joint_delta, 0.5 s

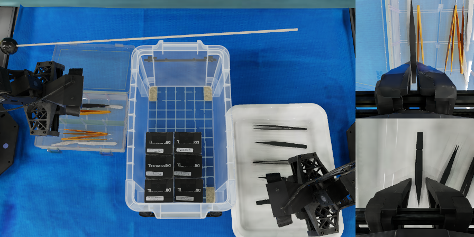R joints 27 -6 58 -5 26 20, -101 -235 17, -4 21 -98, 98 19 0, 21. L joints 23 -17 67 3 21 22, 92 253 33, 14 -30 -94, -99 1 -15, 6. Camera -163 -2 766, 30 2 -95, 2 -100 -1

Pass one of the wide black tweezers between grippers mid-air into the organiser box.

R498502506505498500479 L502510502500489502515
